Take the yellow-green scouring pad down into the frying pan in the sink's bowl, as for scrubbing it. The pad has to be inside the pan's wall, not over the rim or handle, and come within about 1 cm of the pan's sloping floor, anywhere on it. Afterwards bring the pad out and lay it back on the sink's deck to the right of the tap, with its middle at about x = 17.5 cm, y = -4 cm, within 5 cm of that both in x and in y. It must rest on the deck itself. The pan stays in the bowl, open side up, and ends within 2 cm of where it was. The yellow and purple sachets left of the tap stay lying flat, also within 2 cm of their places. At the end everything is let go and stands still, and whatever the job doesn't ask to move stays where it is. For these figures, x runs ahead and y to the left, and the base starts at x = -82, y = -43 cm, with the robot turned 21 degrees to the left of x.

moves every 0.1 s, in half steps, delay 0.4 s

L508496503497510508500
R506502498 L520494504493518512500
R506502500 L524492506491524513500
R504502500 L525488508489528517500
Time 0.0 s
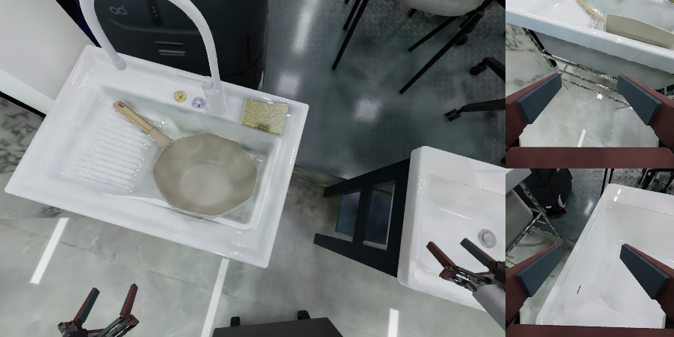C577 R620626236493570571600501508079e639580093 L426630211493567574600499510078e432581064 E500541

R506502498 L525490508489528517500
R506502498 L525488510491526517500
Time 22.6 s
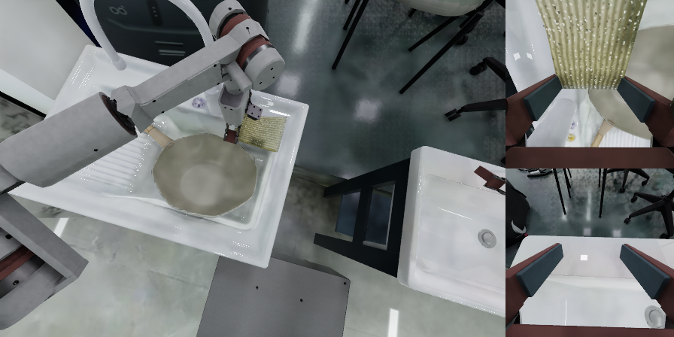C577 R663626279517570569597501475079e633580137 L494630307499600504474504404073e430551245 E500541

L491502475497498503500
L487506476495498505500
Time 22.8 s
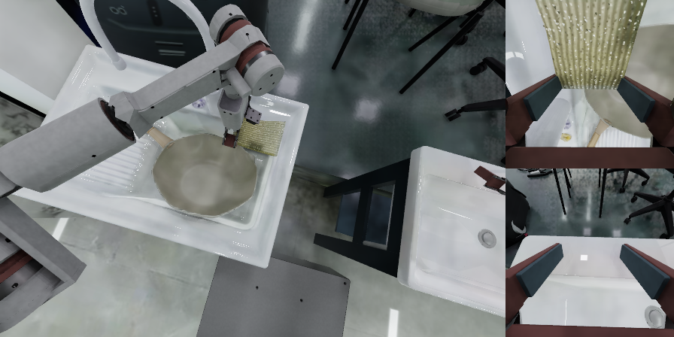C577 R663626279517570569597501475079e633580137 L493630304498600503474503404073e430551244 E500541

L487506476495500505500
L487506476495498503500
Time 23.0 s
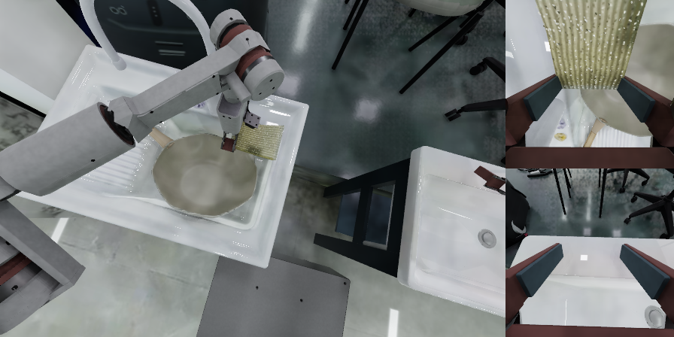C577 R663626279517570569597501475079e633580137 L492630302497600502474501403073e429552243 E500541

L487506476495498503500
L487508475497498505500
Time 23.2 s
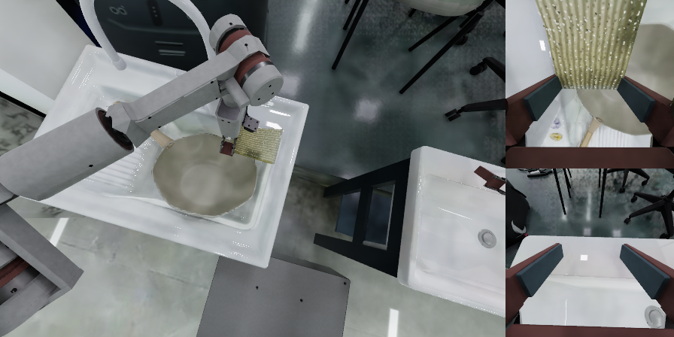C577 R663626279517570569597501475079e633580137 L491631299495600500475499403073e428553243 E500541

L487508475497498505500
L490506478495500503500
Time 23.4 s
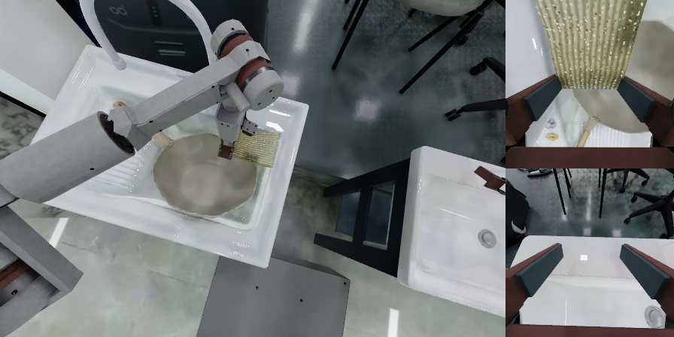C577 R663626279517570569597501475079e633580137 L489631297494600498475496403073e428553242 E500541

L487508481495500503500
L483512482495498503500
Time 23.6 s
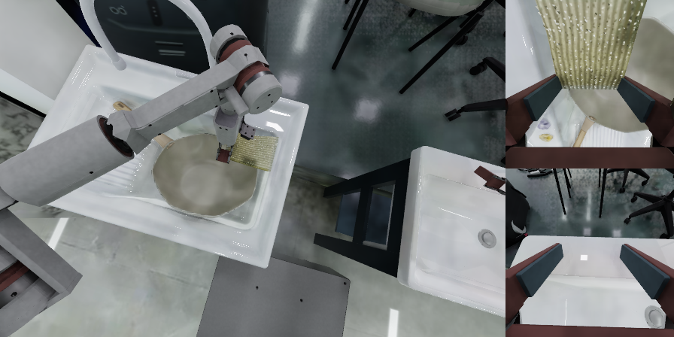C577 R663626279517570569597501475079e633580137 L488632294492600496476494403073e428554241 E500541

L481514482495498503500
L481514484495498505500
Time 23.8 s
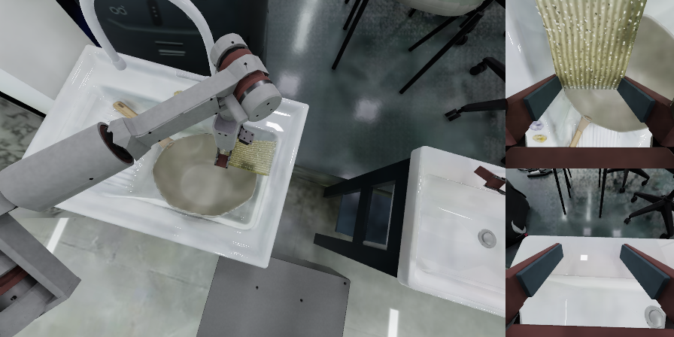C577 R663626279517570569597501475079e633580137 L487633292490599495477493403073e427554241 E500541

L481512484495498505500
L483512482495498503500
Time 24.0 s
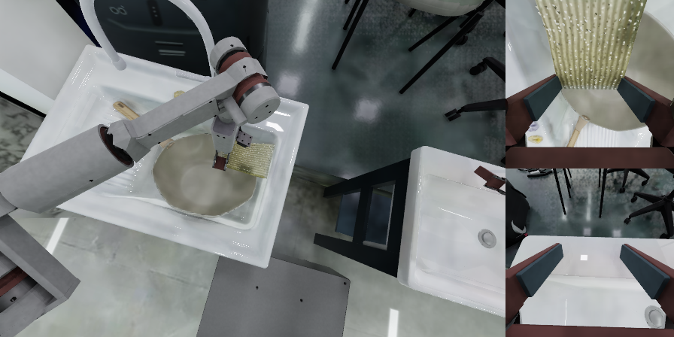C577 R663626279517570569597501475079e633580137 L485634289489599493477490403073e427555240 E500541

L483514482495498503500
L483512484495498505500
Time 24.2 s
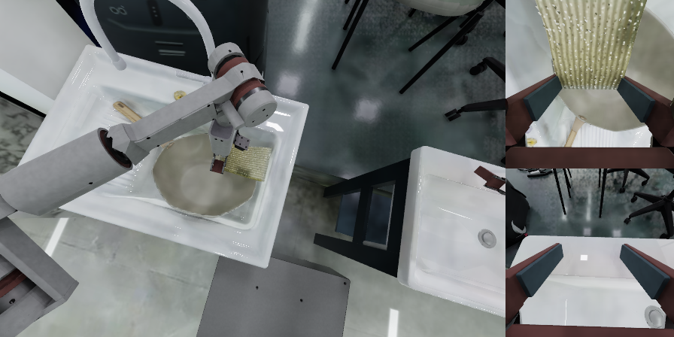C577 R663626279517570569597501475079e633580137 L483635288487599491478488403073e426555240 E500541

L482514488495498505500
L481518491
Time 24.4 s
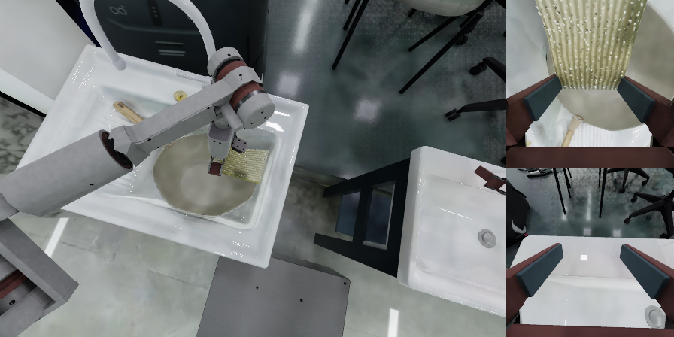C577 R663626279517570569597501475079e633580137 L481636286486598489479486403073e426556239 E500541

L481518491497500503500
L479518491493498506500
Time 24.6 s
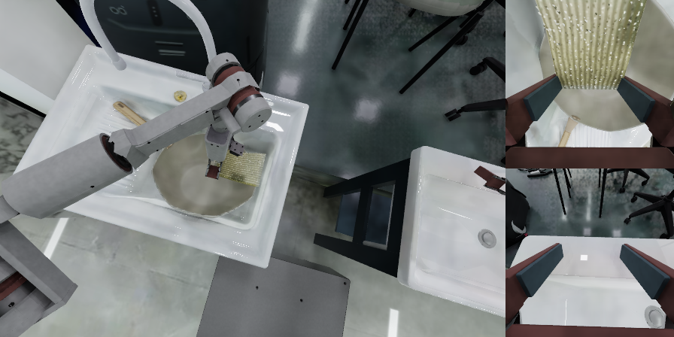C577 R663626279517570569597501475079e633580137 L479638284484598487480484403073e425556239 E500541

L481518491495498505500
L481516491495500503500
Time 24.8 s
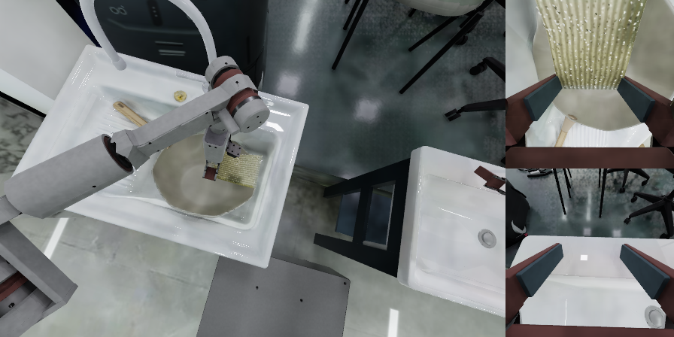C577 R663626279517570569597501475079e633580137 L477640283483597485481482404073e425556238 E500541

L479518491495498503500
L483516492497498503500
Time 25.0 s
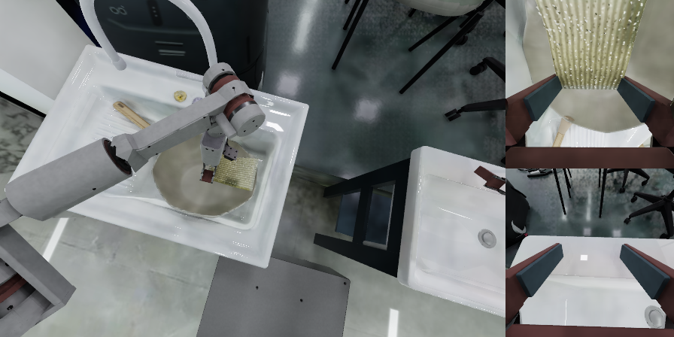C577 R663626279517570569597501475079e633580137 L474642282481597483482479404073e425557238 E500541

L483518492495498503500
L481520493495498503500
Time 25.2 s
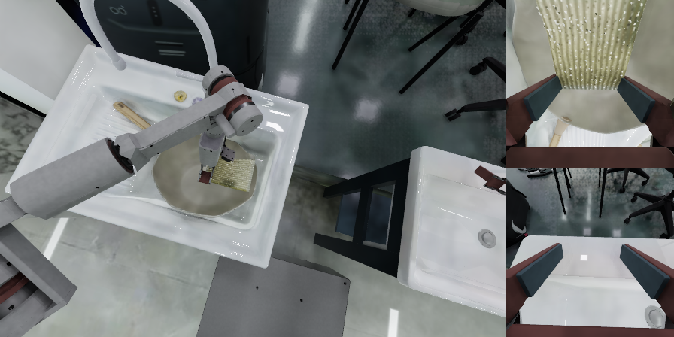C577 R663626279517570569597501475079e633580137 L473643281480596481482478404073e425557238 E500541

L482520494497500505500
L483520492497500505500
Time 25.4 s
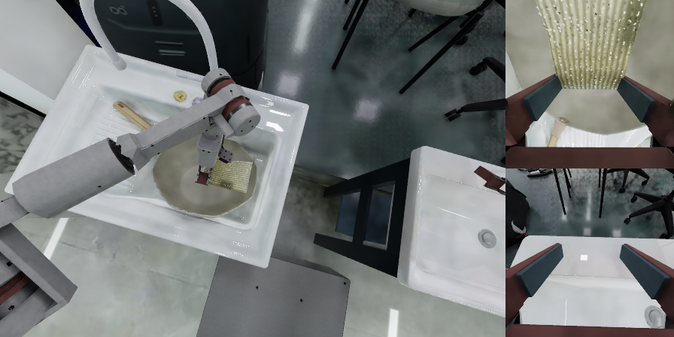C577 R663626279517570569597501475079e633580137 L471645280478596480483476404073e425557238 E500541

L483520492495498503500
L481522493495498503500
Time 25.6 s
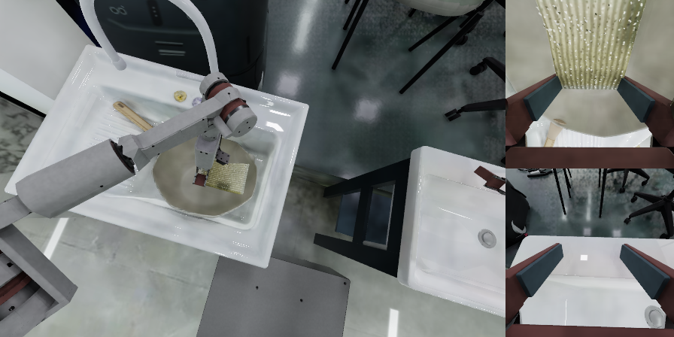C577 R663626279517570569597501475079e633580137 L468648279477595477484474405073e425557238 E500541

L484520494497498503500
L484518494495498503500
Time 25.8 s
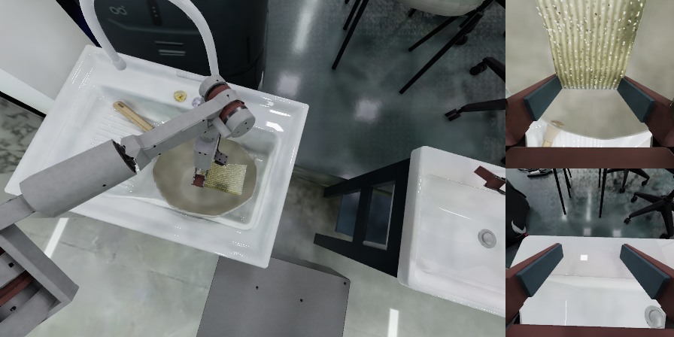C577 R663626279517570569597501475079e633580137 L467649279476594477485472405073e426557237 E500541

L486518495
L490518494497500503500
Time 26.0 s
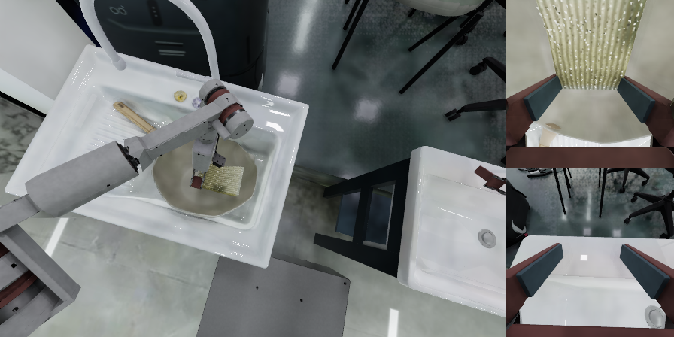C577 R663626279517570569597501475079e633580137 L464652278474593475486470406073e426557237 E500541

L493516496
L493514496499500502500
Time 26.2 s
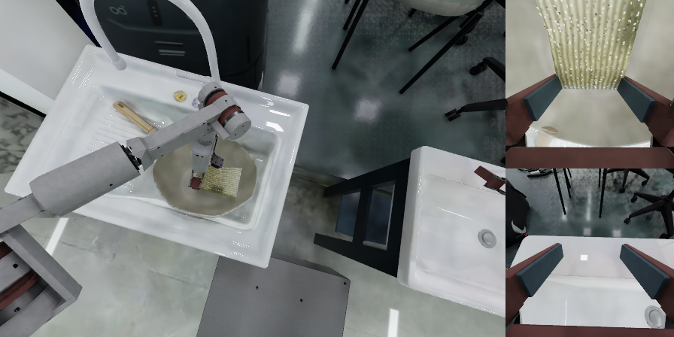C577 R663626279517570569597501475079e633580137 L462654277473592472487468406073e427557237 E500541

L493512498
L493512498499500502500
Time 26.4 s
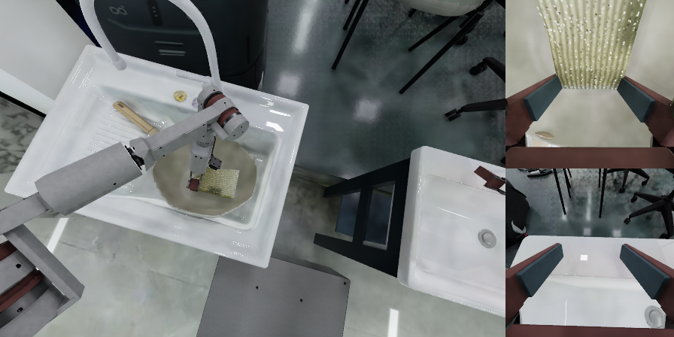C577 R663626279517570569597501475079e633580137 L461656276472592471487467407073e427558237 E500541

L495512497
L498510499498498501500
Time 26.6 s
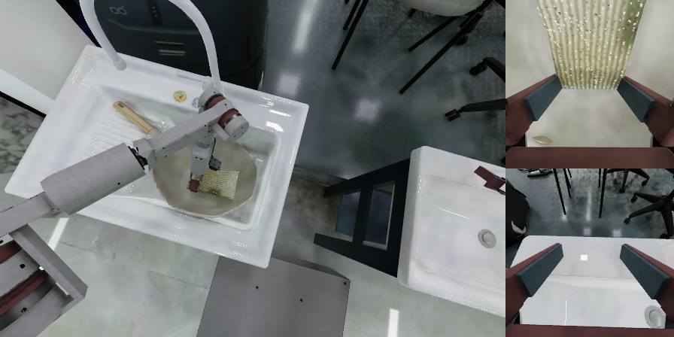C577 R663626279517570569597501475079e633580137 L460658276472591471488466407073e428558237 E500541

L496508499
L496508499
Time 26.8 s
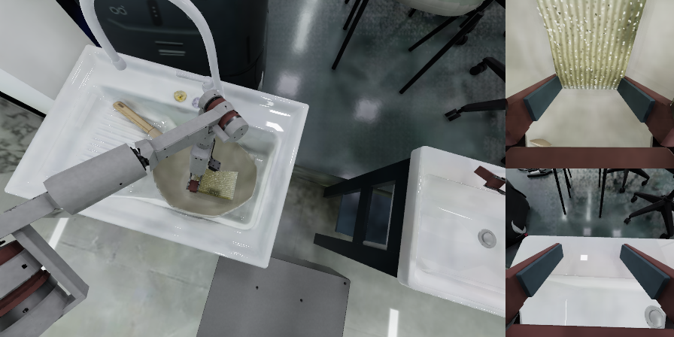C577 R663626279517570569597501475079e633580137 L460659275471591470488466407073e429558237 E500541

L498506499499500502500
L498506499
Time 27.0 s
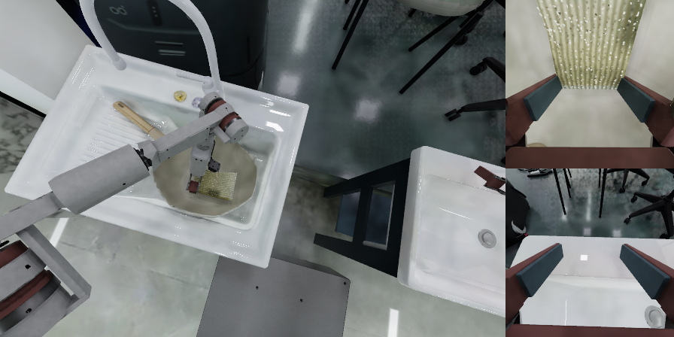C577 R663626279517570569597501475079e633580137 L459660275471591470489465407073e430558237 E500541

L498508499
L496508499498500501500
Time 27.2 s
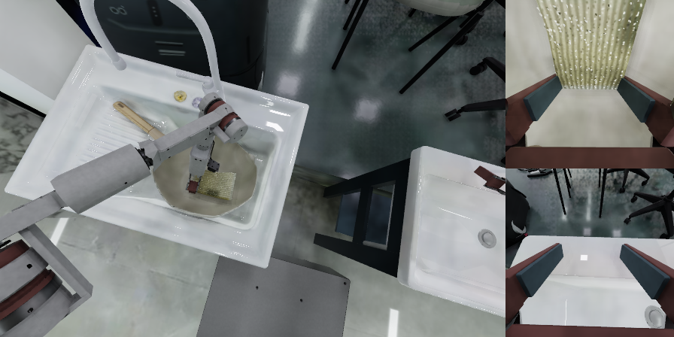C577 R663626279517570569597501475079e633580137 L459661276471591470489465407073e430558237 E500541

L496508499
L496506499
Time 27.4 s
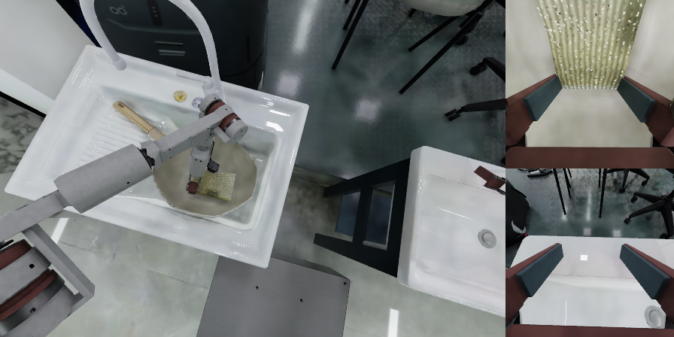C577 R663626279517570569597501475079e633580137 L459662275470590469490464407073e431558238 E500541

L495506497498500501500
L497508497
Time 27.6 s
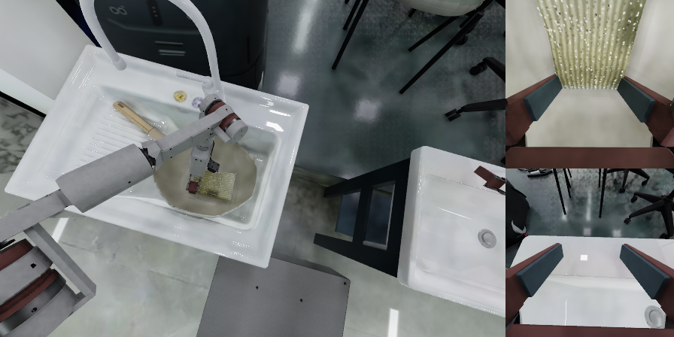C577 R663626279517570569597501475079e633580137 L458663275470590468490464407073e431558238 E500541

L498508499
L498504501
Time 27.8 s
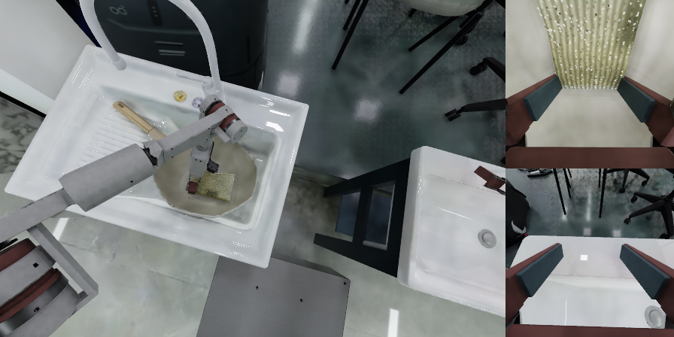C577 R663626279517570569597501475079e633580137 L458663275470590468489464407073e432558238 E500541

hold
hold
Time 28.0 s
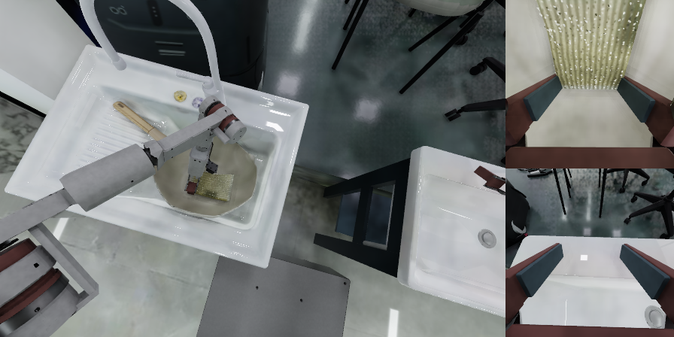C577 R663626279517570569597501475079e633580137 L457664275469589467490463408073e432558238 E500541

hold
L500504500
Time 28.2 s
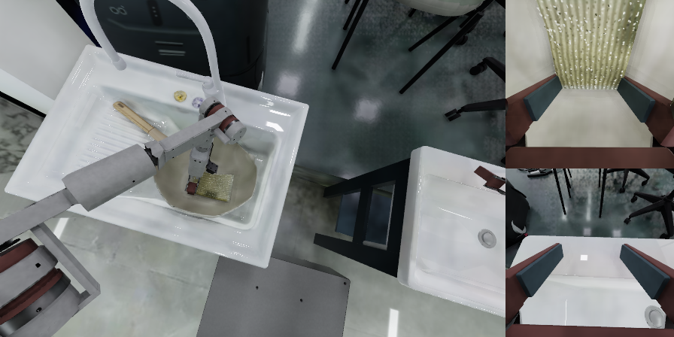C577 R663626279517570569597501475079e633580137 L457665275469589467490463408073e432558238 E500541

L500508500
L500506500
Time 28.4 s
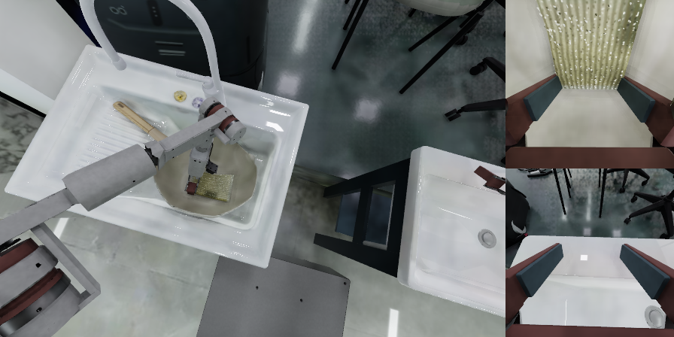C577 R663626279517570569597501475079e633580137 L457665275469589467490463408073e433558238 E500541

L500500500
L500500500
hold
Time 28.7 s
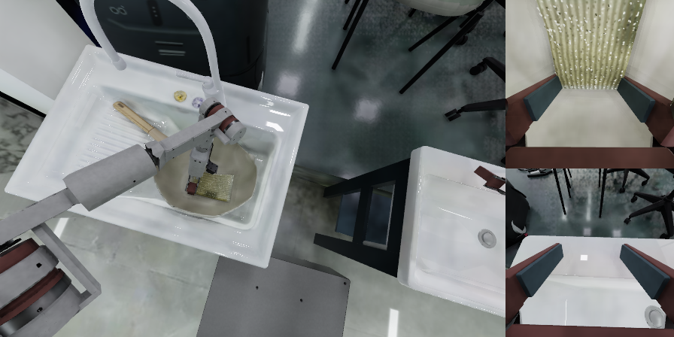C577 R663626279517570569597501475079e633580137 L457665275470589467489463408073e433558238 E500541

hold
L511474503503500497500
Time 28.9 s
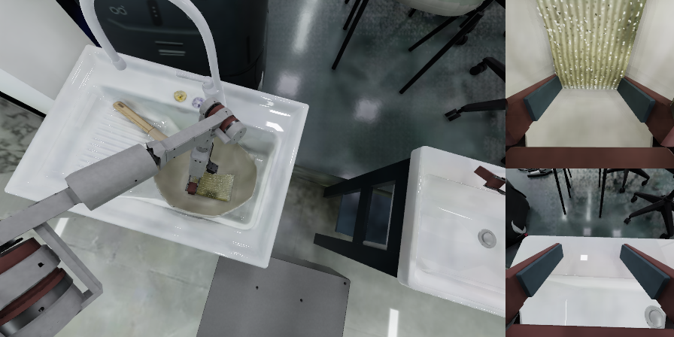C577 R663626279517570569597501475079e633580137 L457666275470589467489463408073e433557238 E500541

L522450506507502494500
L538436517510504491500
L553426521513504488500
L565428528517502485500
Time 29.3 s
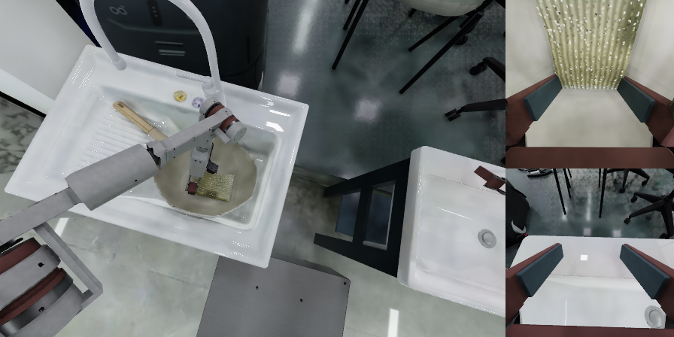C577 R663626279517570569597501475079e633580137 L459663275471590468489464407073e431558238 E500541

L573432532517504485500
L578434537519504485500
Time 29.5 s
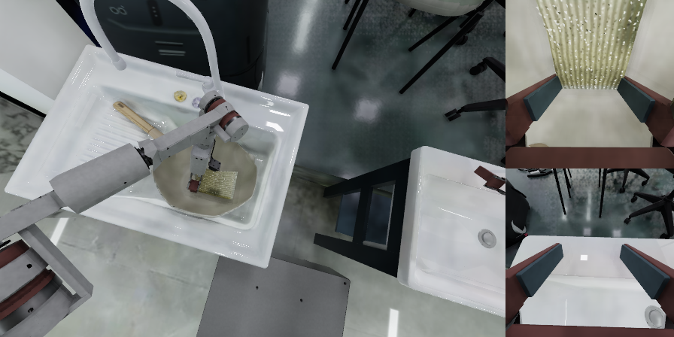C577 R663626279517570569597501475079e633580137 L462656277473592472487468406073e428558237 E500541

L579438539519504485500
L575436546518504483500
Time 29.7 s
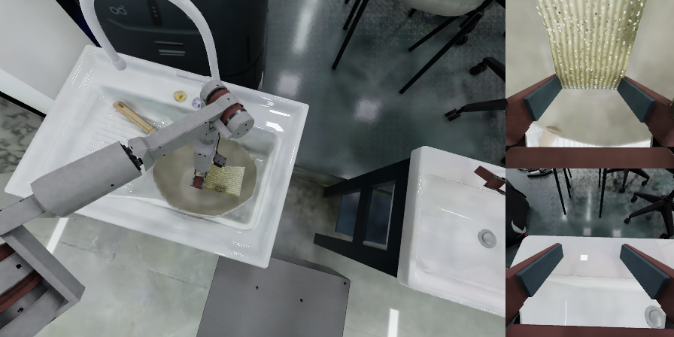C577 R663626279517570569597501475079e633580137 L469648280478595478485474405073e426558237 E500541

L569434556518504483500
L540456543512504491500
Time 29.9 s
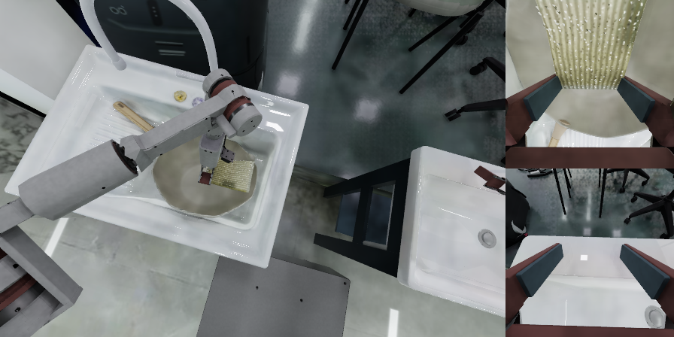C577 R663626279517570569597501475079e633580137 L477641283483597485482481403073e427557237 E500541

L515478527507502494500
L506486523
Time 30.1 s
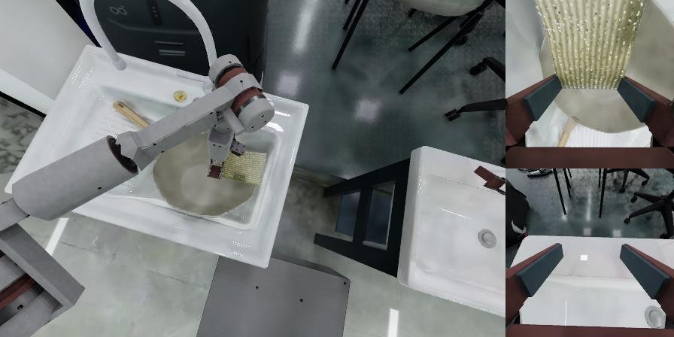C577 R663626279517570569597501475079e633580137 L485635288489599492480489403073e428556239 E500541

L508488523503500497500
L509488525505500497500
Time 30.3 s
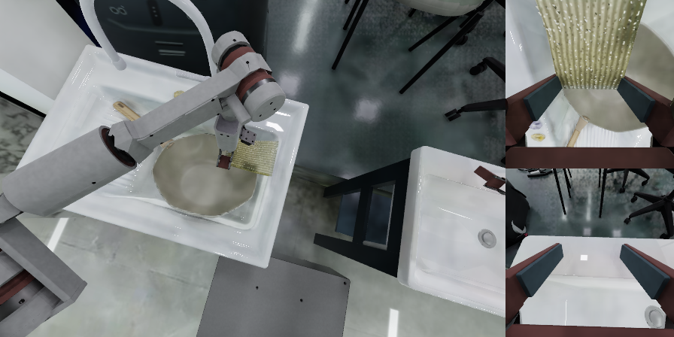C577 R663626279517570569597501475079e633580137 L491629294494600497478496403073e429555240 E500541

L509488525505502497500
L509486525
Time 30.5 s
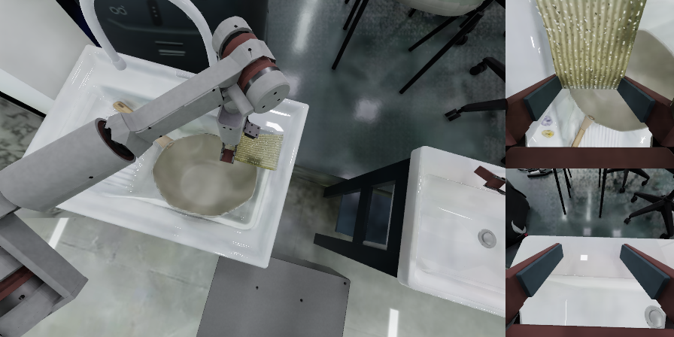C577 R663626279517570569597501475079e633580137 L491628295495600498477497403073e429554241 E500541

L506488521503500497500
L506498521
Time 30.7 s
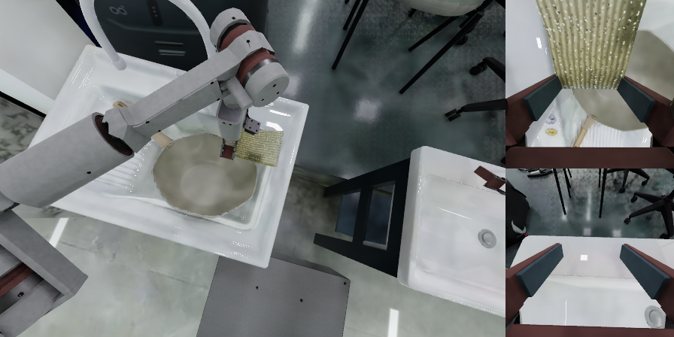C577 R663626279517570569597501475079e633580137 L492626298496600500478499403073e429554242 E500541

L504506524
L505506526502500499500
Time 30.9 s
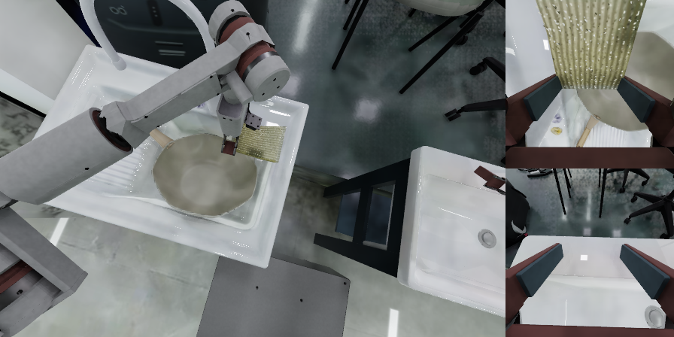C577 R663626279517570569597501475079e633580137 L493625301497600502477501403073e430553243 E500541

L507506527
L505508526501502498500
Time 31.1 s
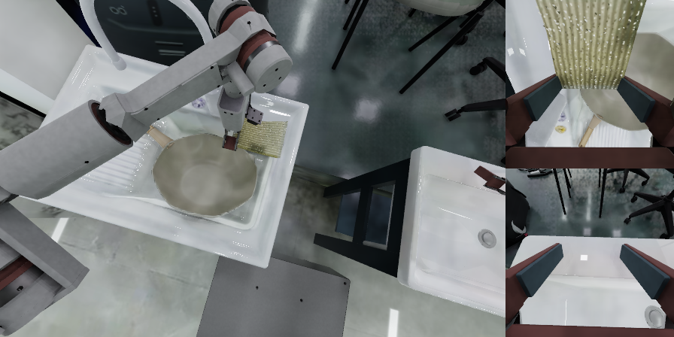C577 R663626279517570569597501475079e633580137 L494625303498600503477502403073e431552244 E500541

L507506525
L505508526
